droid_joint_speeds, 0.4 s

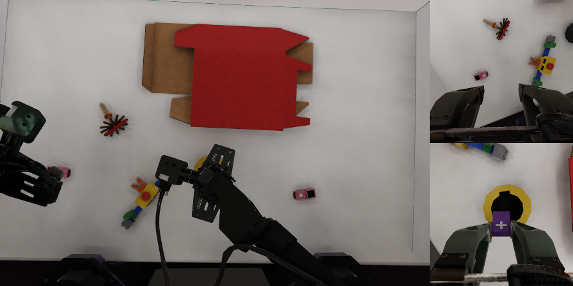R joints 46 13 19 0 57 -24, 263 -8 134, 1 3 -100, 94 -33 0, 23. L joints 4 -15 25 -2 76 27, 290 303 261, 6 -4 -100, -43 -90 1, 52. Camera 298 -4 854, 7 -1 -100, -1 -100 1

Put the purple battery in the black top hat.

[0.00, 0.07, 0.00, -0.03, -0.03, 0.02, 1.00, 0.00, 0.00, 0.00, 0.00, 0.00, 0.00, 0.20]
